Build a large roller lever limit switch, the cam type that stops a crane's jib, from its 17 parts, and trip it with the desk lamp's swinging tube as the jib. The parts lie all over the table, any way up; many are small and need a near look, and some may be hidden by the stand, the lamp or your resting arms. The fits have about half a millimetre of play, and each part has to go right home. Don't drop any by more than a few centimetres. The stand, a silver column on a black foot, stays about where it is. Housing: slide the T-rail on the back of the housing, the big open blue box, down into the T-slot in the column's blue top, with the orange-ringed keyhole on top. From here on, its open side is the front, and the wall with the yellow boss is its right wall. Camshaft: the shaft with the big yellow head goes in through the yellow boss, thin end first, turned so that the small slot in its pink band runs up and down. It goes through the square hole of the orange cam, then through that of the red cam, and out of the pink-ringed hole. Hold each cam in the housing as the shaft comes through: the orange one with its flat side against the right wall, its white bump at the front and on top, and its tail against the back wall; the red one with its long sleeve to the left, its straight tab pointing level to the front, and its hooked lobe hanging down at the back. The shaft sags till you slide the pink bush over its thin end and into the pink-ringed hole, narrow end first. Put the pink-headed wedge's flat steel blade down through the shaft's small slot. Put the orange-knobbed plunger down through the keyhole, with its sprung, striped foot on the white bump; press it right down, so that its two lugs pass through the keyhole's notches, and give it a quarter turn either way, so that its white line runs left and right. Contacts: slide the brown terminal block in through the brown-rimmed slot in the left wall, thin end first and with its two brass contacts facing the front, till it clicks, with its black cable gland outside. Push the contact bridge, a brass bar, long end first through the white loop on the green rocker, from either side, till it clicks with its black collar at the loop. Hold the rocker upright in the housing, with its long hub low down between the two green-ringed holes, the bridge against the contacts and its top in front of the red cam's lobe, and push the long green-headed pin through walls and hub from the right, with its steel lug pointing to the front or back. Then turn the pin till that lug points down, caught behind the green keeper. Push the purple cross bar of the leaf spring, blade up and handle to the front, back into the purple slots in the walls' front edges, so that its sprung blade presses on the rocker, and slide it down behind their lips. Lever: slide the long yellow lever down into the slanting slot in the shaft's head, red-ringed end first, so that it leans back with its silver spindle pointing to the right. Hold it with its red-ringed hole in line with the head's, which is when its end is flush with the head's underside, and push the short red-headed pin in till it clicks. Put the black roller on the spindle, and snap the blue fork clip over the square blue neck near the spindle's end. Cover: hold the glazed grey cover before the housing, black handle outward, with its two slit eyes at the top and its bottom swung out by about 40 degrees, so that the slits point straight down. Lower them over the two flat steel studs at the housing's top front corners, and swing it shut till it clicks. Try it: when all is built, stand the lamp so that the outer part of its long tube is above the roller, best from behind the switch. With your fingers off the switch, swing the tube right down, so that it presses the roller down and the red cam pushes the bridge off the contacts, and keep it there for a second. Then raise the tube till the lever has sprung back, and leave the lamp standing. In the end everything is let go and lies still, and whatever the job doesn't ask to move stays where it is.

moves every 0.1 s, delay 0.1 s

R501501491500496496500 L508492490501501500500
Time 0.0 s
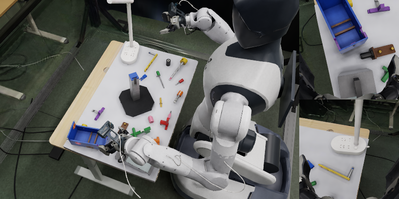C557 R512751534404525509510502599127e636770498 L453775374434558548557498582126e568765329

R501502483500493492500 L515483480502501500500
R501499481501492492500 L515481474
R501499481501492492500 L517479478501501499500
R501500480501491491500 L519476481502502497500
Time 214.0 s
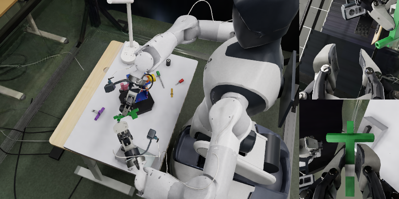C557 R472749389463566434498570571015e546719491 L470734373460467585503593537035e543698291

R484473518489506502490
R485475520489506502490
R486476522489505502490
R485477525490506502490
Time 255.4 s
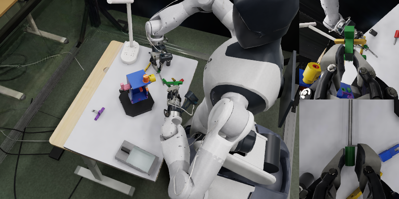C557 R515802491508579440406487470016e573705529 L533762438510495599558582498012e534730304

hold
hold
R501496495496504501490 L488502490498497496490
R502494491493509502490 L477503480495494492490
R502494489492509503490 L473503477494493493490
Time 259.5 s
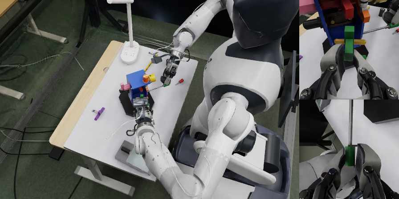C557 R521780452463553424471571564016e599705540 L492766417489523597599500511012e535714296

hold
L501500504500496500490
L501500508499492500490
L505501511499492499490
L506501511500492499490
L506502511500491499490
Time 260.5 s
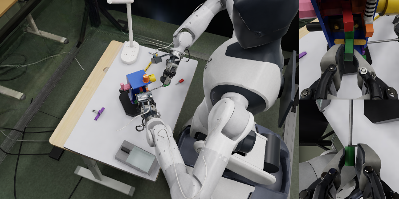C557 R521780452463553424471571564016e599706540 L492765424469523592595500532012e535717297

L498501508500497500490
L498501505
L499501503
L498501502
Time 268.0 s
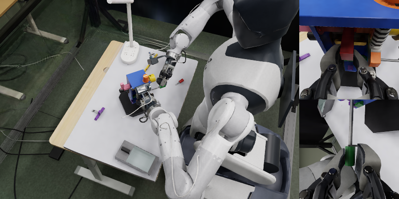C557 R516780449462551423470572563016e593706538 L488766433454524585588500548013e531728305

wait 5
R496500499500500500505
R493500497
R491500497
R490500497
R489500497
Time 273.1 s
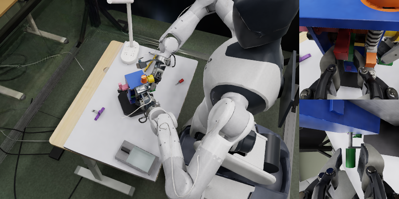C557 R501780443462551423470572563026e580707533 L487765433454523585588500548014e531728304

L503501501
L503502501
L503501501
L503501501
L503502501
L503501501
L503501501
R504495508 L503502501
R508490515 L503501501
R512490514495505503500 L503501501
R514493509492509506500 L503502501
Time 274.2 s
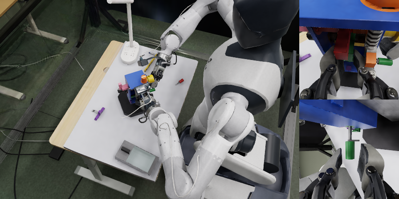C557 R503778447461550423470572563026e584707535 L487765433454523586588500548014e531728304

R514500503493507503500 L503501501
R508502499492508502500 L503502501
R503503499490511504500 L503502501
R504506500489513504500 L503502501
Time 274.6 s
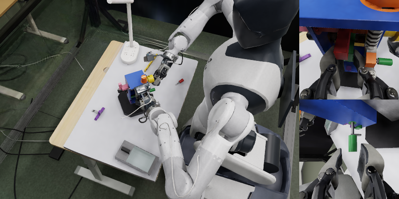C557 R506777449445537425473578557026e593711538 L487765433454523586588500548014e531728304

R504506499489513503500 L503502501
R504506499488513503500e511523500 L503502501
R505506500488513504500e510524499 L503502501
R504505501488513504500 L503501501
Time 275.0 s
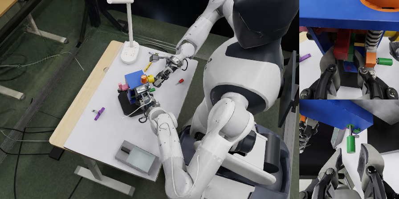C557 R507778449431523431478584550026e596718539 L487765433454523586588500548014e531728304

R504505500488512503500 L503502501
R502504496491510502500 L503501501
R501504492494507501500 L503502501
R500502490494506501500 L503501501
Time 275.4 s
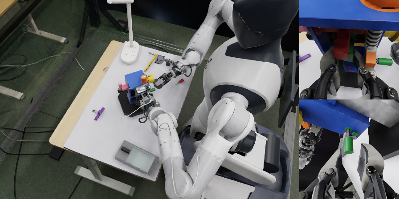C557 R507779449419510442482589541026e596726537 L487765433454523586588500548014e531728304

R500502491494506501500 L503502501
R500502493496504500500 L503502501
R500501496 L503502501
L503502501
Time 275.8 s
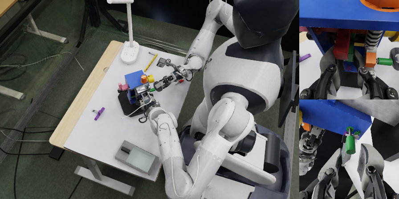C557 R507780447416507446483591537026e594729536 L487765433454523586588500548014e531728304

L503502501
L503502501
L503502501
L503502501
L503502501
L503502501
L503502501
L503502501
L503502501
L503502501
L503502501
R497501498 L503502501
R495501496500500502500 L503502501
R494502496 L503502501
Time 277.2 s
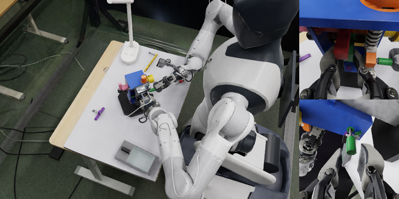C557 R506780446416506446483591537026e593730535 L487765433454523586588500548014e531728304

R494503497501500502500 L503502501
R493502497 L503502501
R493501496500500502500 L503502501
R496501498 L503502501
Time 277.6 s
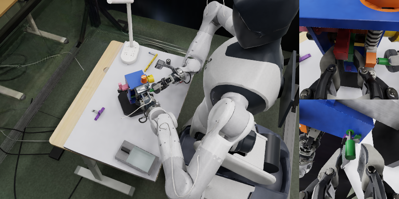C557 R504780444416504446480591538026e590731534 L487765433454523586588500548014e531728304

L503502501
L503502501
L503502501
L503502501
L502502501
L502502501
L503501501
L503501501
L502501501
L502502501
L502502501
L502502501
L502502501
L502502501
L502501501
R500500500500500500474 L502501501
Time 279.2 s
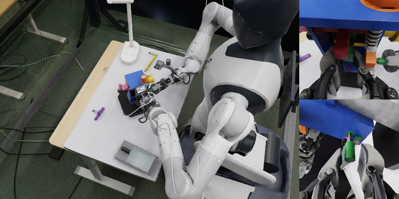C557 R503781444416503446480591537026e589732533 L487765433454523586588500548014e531728304

R500500500500500500474 L502501501
R500500500500500500482 L502502501
R500500500500500500483 L502502501
R500500500500500500483 L502501501
L502501501
L502501501
L502502501
L502502501
L502501501
L502502501
L502501501
L502501501
L502501501
L502502501
L502502501
L502501501
L502502501
R500500500503500501505 L502502501
R500500500506500502500 L502501501
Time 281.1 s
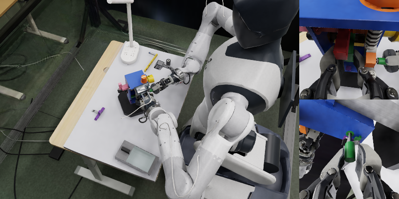C557 R503781444416503446479590538018e589732533 L487765433454523586588500548014e531728304

R500500500507500502500 L502502501
R500500500507500502500 L502502501
R500500500507500502500 L502501501
R500500500507500503500 L502501501
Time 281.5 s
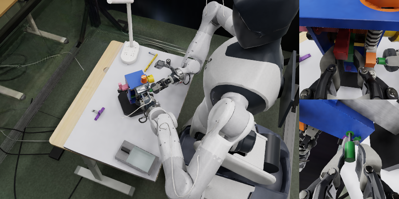C557 R503781444415506447477586546018e589731533 L487765433454523586588500548014e531728304

R500500500506500503500 L502501501
R499500500506500502500 L502501501
R499500500507500502500 L502501501
R499500499507500503500 L502501501
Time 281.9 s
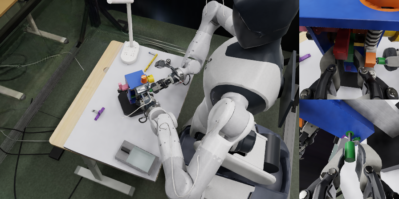C557 R503781444415508448473579555018e589730533 L487765433454523586588500548014e531728304

R500500499507501503500 L502501501
R500500499507501502500 L502501501
R500500499507500502500 L502501501
R500499500506500503500 L502501501
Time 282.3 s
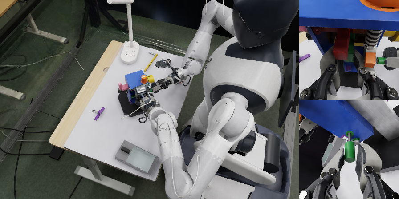C557 R503781444414509449471572563018e588729533 L487765433454523586588500548014e531728304

R500499499506500503500 L502501501
R499500499507500502500 L502501501
R499499499507500502500 L502501501
R499499499507500503500e502501501 L502501501
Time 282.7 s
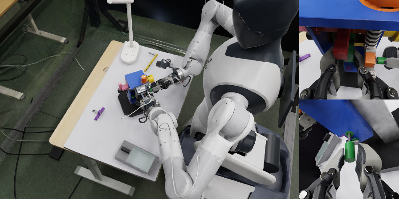C557 R503781444414511450469566568018e588729533 L487765433454523586588500548014e531728304

R500499499507500503500e503502500 L502501501
R500499499506500502500 L502501501
R500499499506500502500 L502501501
R500499499506500502500
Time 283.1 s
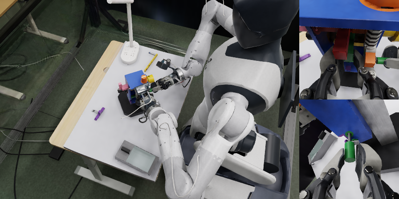C557 R503781444413512452467557575018e588729533 L487765433454523586588500548014e531728304

R500499499506500503500 L502501501
R500499499507500503500
R500499499507500503500
R500499499507500502500
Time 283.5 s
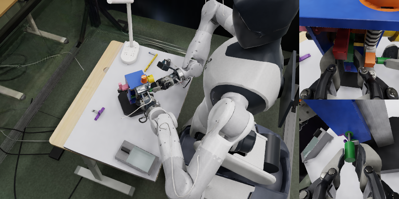C557 R503781444413513453465548580018e587728533 L487765433454523586588500548014e531728304

R499499499506500502500
R499499498506499503500
R499499498507499503500
R500499499507500503500
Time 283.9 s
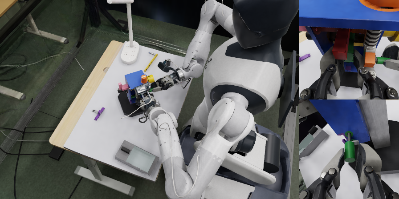C557 R503781444412514455463541584018e586728533 L487765433454523586588500548014e531728304

R500499499507500502500
R500499498506500502500
R500498498506500503500
R500498498507500503500
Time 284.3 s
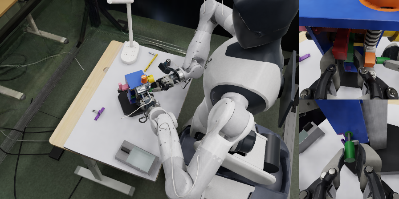C557 R503781444411516457462530588018e584727533 L487765433454523586588500548014e531728304

R500498498507500503500
R500498498506499503500e500501500
R498498498503499501500e500502500
R496498497
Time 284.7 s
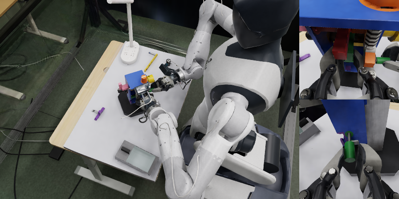C557 R502781444411516458461521590018e583727532 L487765433454523586588500548014e531728304

R495498497
R495498497
R495498497
R495498497
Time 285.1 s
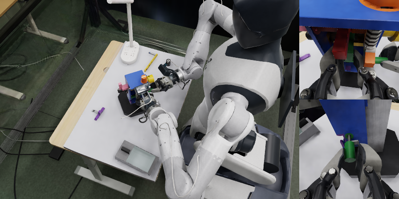C557 R501781443411517458462522590018e583727532 L487765433454523586588500548014e531728304

R495498497
R495498497
R496498497
R498498498
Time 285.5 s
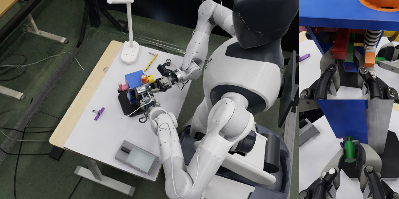C557 R500781443411517458462522590018e582727531 L487765433454523586588500548014e531728304

R499498498
R499498498
R498498498
R499498498
R499498498
R499498498
R499498498
R499498498
R499498498
R499498498
R499498498
R499498499500502500490
R500499499501504498490
R500500498500503499490
R499500497
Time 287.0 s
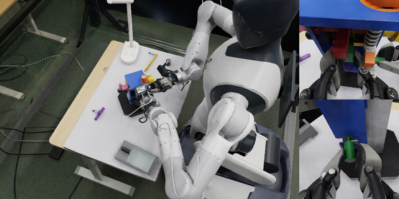C557 R500781443410518461465521591018e581728531 L487765433454523586588500548014e531728304

R498500497
R498500496
R498499496 L502501501
R497498496 L502501501
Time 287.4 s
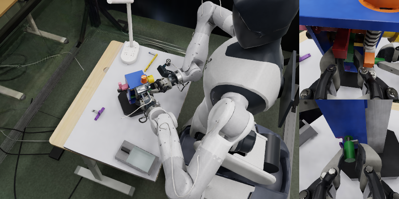C557 R499781442409518462465522591018e581729530 L487765433454523586588500548014e531728304

R497498497 L502501501
R496498498 L502501501
R494498497 L502501501
R492499496 L502501501
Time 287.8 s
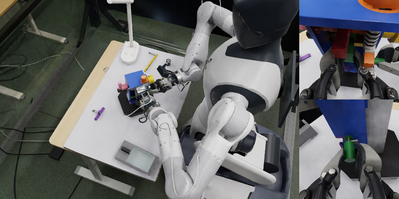C557 R499781442410518461466522591018e581729530 L487765433453523585588500548014e531728304

R493498496 L503501501
R495498498 L504502501
R496498498 L505502502
R496498498 L505502502
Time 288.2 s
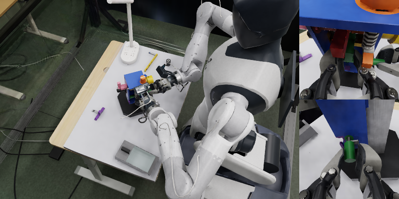C557 R498781441410518461465522591018e580729530 L486765433453523585588500548015e531728304

R496498499 L505502502
R496498499 L505502502
R496498499 L505502502
R496498499 L505502502
R496498499 L505502502
R496498499 L505502502
R496498499 L505502502
R496498499 L505502502
R496498499 L505502502
R498498499 L505502502500501499490
R499498500 L505502502
R501498501 L505502502
R502498501 L505502502
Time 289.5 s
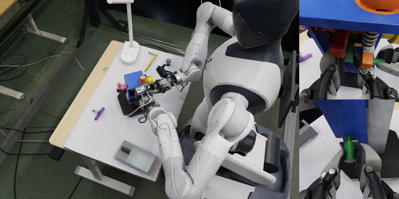C557 R498781441410518461465522591018e580729530 L486765433453523585588500548014e531728304

R503498501 L505502502
R504498501 L504501502
R505498501 L504501501
R506499501 L503501501
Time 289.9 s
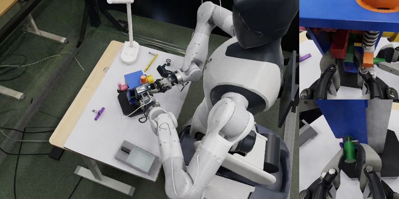C557 R499781442410518461465522591018e581729530 L487765433453523585588500548014e531728305

R506499501 L503501501
R506499501 L502501501
R504499500 L502501500
R502498499 L502501500
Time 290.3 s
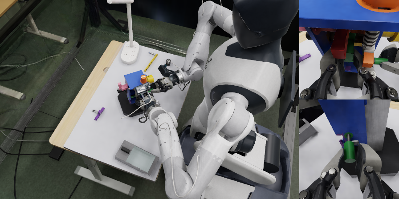C557 R501781443410518461465522591018e582728531 L487765433453523585588500548014e531728305

R501498499 L502501501
R501498499 L502501501
R501498499 L502501501
R500498499 L502501501
L502501501
L502501500
L502501501
L502501501
L502501501
L502501501
L502501501
L501501500500503500514
L500501499500506500510
L498501498499507500507
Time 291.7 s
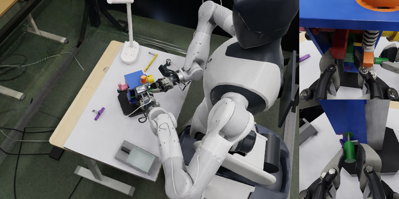C557 R501781443410518461465522591018e582728531 L488765433456523587589499545020e531728304

L493500497499506501500
L492500496500504501500
L491500496500502501500
L494499490
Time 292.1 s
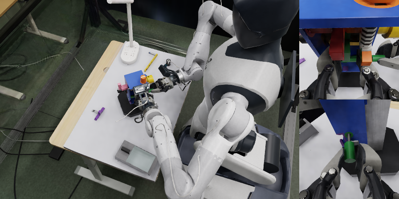C557 R501781443410518461465522591018e582728531 L488765433465523591593499536024e531726303

L497497484
L500498481
L501500482
L501503482
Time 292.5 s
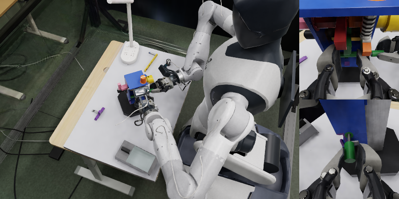C557 R501781443410518461465522591017e582728531 L489764428465523591593499536024e533722300

L501504483
L499505487
L499506490499499500540
L498506492500499501540
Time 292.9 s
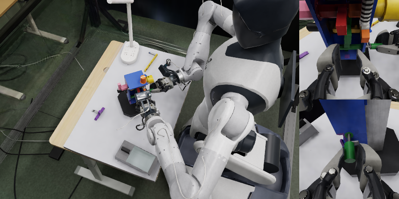C557 R501781443410518461465522591017e582728531 L491765424466523591593499536034e535719298

L497507492500499501540
L497508491500499501527
L497507491500499501515
L497508491500498501506
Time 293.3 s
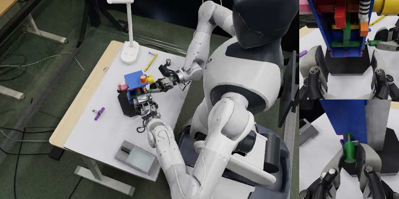C557 R501781443410518461465522591017e582728531 L492767422466521592594498535079e536719297

L496506493
L496505494
L495502496
L495502496
